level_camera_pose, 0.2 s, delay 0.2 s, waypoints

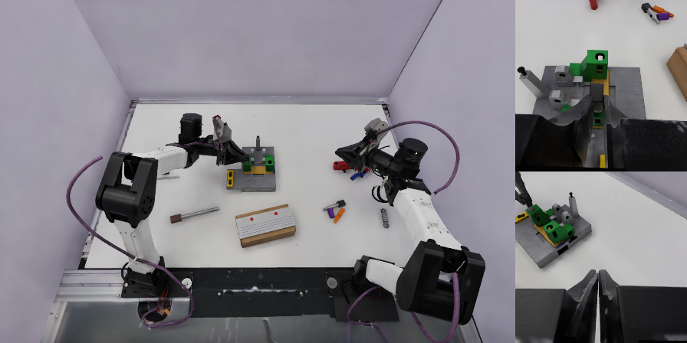R 257 644 456, -70 18 69, 70 0 71, 0. L -41 730 492, 99 17 1, 1 0 -100, 13. Camera 853, 1 86 51, 100 -1 0
R564661364430518569570500571000 L490683373599517501501500400013

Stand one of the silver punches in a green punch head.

R564661364430518569571500571000 L490686373599517501501499400000
